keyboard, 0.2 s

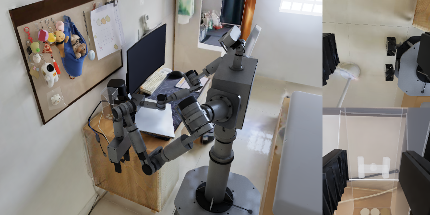R -281 950 1480, -96 0 29, 29 0 96, 45. L -183 949 915, 0 100 -1, 37 1 93, 72. Camera 1098, 0 56 83, 100 0 0

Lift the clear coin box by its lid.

R> s1 x34
